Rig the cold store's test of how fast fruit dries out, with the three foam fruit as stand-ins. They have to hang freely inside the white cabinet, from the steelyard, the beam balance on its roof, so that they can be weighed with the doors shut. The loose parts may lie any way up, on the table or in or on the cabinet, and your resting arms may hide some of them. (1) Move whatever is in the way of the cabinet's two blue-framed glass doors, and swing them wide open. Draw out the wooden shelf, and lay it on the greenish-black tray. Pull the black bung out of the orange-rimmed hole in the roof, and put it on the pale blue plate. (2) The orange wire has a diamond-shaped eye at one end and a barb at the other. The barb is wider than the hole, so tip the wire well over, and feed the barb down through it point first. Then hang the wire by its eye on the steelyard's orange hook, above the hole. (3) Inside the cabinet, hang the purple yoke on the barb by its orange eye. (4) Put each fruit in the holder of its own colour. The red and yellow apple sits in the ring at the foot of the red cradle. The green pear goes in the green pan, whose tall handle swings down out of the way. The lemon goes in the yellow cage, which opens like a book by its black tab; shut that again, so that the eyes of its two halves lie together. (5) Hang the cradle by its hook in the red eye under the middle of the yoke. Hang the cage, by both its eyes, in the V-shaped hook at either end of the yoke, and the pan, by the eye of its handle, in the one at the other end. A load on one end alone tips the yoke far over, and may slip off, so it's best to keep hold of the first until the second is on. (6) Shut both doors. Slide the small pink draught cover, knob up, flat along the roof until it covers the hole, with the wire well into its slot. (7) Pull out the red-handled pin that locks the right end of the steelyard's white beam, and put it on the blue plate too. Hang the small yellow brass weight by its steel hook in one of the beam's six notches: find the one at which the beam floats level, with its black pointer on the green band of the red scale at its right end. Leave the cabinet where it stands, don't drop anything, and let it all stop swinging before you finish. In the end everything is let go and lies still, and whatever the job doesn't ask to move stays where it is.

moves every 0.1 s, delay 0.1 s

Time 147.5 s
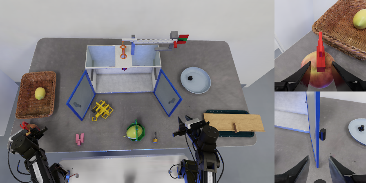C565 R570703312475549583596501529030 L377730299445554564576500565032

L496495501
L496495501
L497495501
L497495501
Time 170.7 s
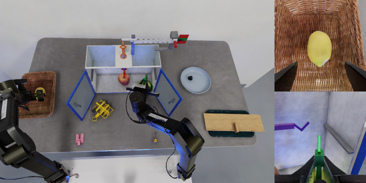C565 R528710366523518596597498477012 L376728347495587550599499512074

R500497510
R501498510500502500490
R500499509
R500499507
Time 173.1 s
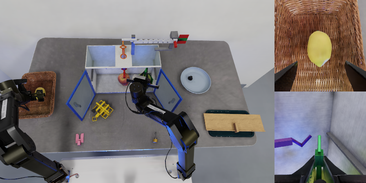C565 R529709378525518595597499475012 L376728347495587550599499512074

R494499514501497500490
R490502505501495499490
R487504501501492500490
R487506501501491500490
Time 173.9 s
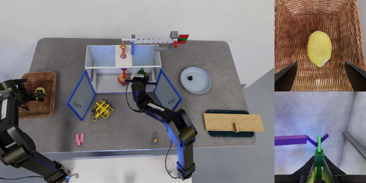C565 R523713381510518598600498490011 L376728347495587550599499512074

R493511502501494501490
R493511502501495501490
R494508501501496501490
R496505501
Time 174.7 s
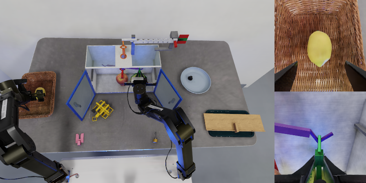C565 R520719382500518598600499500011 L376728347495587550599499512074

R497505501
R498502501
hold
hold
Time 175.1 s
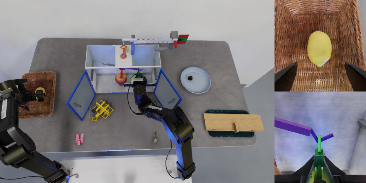C565 R520720382498517598600499502011 L376728347495587550599499512074

hold
hold
hold
hold
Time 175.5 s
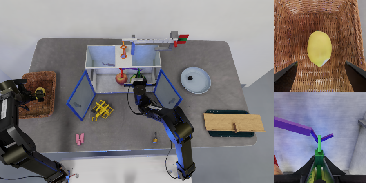C565 R520720382498517598600499502011 L376728347495587550599499512074

hold
hold
R500500500500500500526
R500500500500500500526
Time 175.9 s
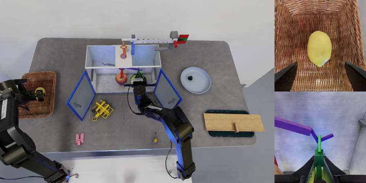C565 R520721382498517599600499502014 L376728347495587550599499512074

R500500500500500500520
hold
hold
hold
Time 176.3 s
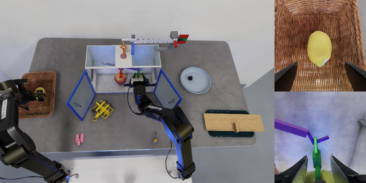C565 R520720382498517599600499502036 L376728347495587550599499512074

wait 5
R500498486
R499496472
R500492463
R500489462
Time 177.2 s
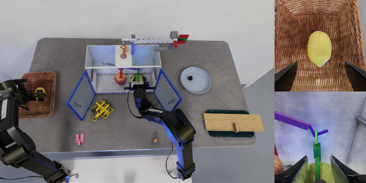C565 R519720375497518598600498504036 L376728347495587550599499512074

R496495461500498501500
R489500459500494501500
R478508452499489500492
R471512448499486500492
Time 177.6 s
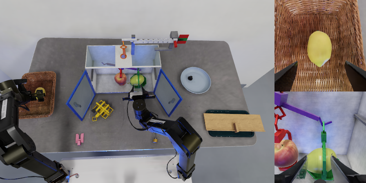C565 R516719359490518598599498510035 L376728347495587550599499512074

R466515447500484501490
R465515448500483502494
R460516452501479503490
R456520455502475503493
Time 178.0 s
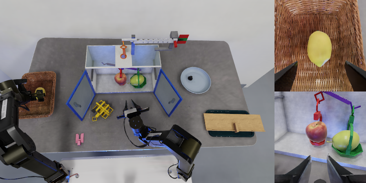C565 R504726339470519593595498531023 L376728347495587550599499512074

R458519463503473503500
R461514469503473503500
R467510475503476503500
R470510476503478502500
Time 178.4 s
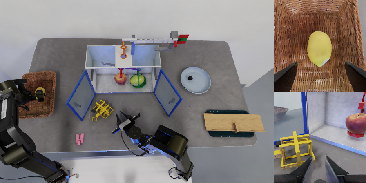C565 R489734325440517578580500560018 L376728347495587550599499512074

R475509481502482501500
R479506485502485501500
R485503489501489501500
R489503491501492501500
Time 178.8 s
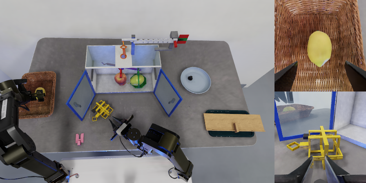C565 R480738319425515564565500576018 L376728347495587550599499512074

R493501494501495501500
R496500496501497501500
R498498498
R500498498
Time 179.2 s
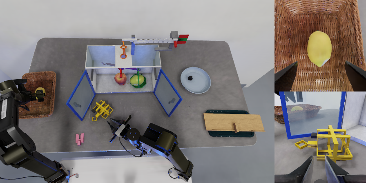C565 R477739317421514560560500580018 L376728347495587550599499512074

R500499498
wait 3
R494500504
R487502509
R483504513
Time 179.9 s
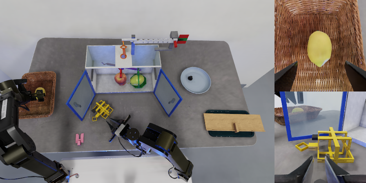C565 R476738318421513559560500580018 L376728347495587550599499512074

R484505514
R486505513
R488505511
R491505509
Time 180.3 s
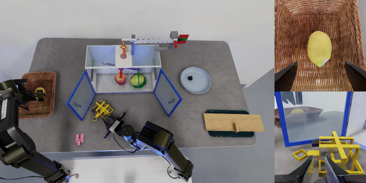C565 R469739322420513559560500580018 L376728347495587550599499512074

R495504506500501499500
R496503505
R496503505
R495503506
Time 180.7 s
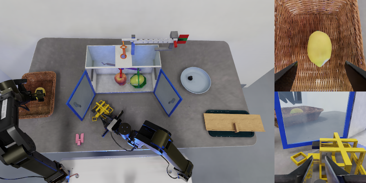C565 R466740324420512559560500580018 L376728347495587550599499512074

R495504506
R495505506
R497506505
R499506503
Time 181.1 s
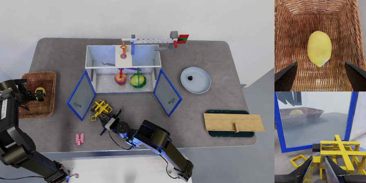C565 R463739326420511559560499580018 L376728347495587550599499512074

R501506502
R502506501
R502506501
R502506501
R502506501
R502506501
R502506501
R502506501
R502505501
R502505501
R501504501
R501504501
R502504501
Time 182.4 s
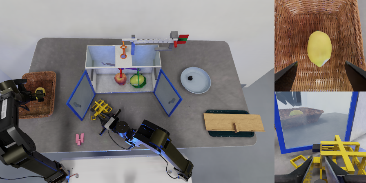C565 R463739326420511559560499580018 L376728347495587550599499512074

R502504500
R502504500
R502504501
R502504501
R502504500
R500505503499502499500
R499507505498502498500
R499507505498502498500
R501507503498501498500
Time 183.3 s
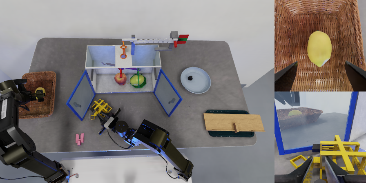C565 R462739327421512560560499580018 L376728347495587550599499512074

R502506501
R502507501
R502507501
R502506500
R502507500
R502507500
R502507500
R502506500
R502506500
R502506500
R502506500
R502506500
R502506501498501499482
R502506500499501499482
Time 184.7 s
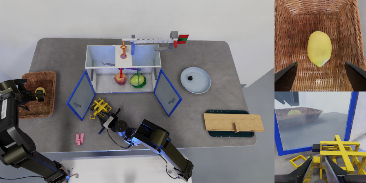C565 R462739328422512561561499579012 L376728347495587550599499512074

R499505497499499499494
R499505497
R499505496
R499505496
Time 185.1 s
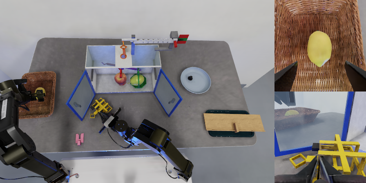C565 R463739329422512562562500578003 L376728347495587550599499512074

R499505497
R499505496
R499505496
R499505497
R499505496
R499505496
R499505496
R499505496
R499505497
R499505497
R499505497
R499505497
R499504497
R500501498495499502498
R501498500492499505498
R502493502487499510498
R503488505483500514498
R504485506480500517498
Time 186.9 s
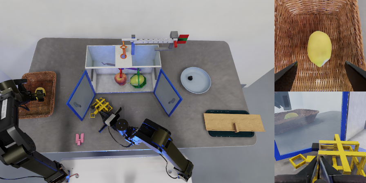C565 R464738330422512561562511577003 L376728347495587550599499512074

R504485505479499518498
R504484505477498520498
R504484505476498522498
R505484505475497523498
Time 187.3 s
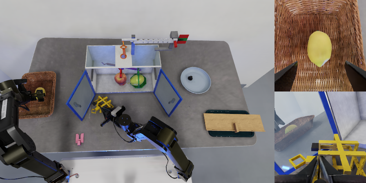C565 R467734334421512561559544568003 L376728347495587550599499512074

R504485504476496523498
R504486504476495523498
R504485504477496524498
R505485506477496524498
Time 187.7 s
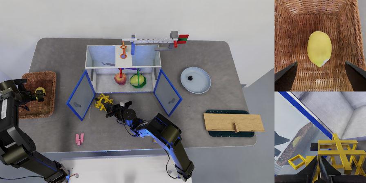C565 R471731339420511558545576547003 L376728347495587550599499512074

R505486507478496524498
R506486509479497524498
R506485509480497525498
R505485508482497523499
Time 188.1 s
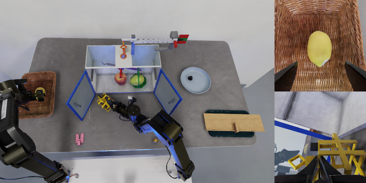C565 R475732343418510556523596517003 L376728347495587550599499512074

R504483509485497522499
R503486508487498520499
R502488506488498517499
R501491503491498514499
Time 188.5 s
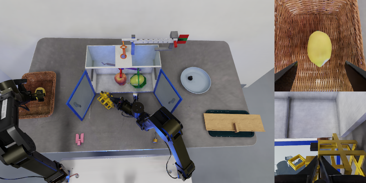C565 R478731348417504555501600494003 L376728347495587550599499512074

R500493501492497512499
R499495499495497509499
R497496498496497506499
R496497497498497504499
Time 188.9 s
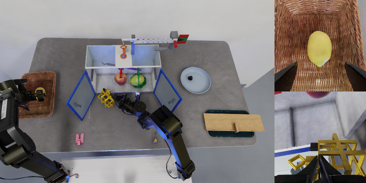C565 R480730350417500556488598484003 L376728347495587550599499512074

R495498496499497502499
R495497495501497501499
R495498495501497501499
R495498495501497501499
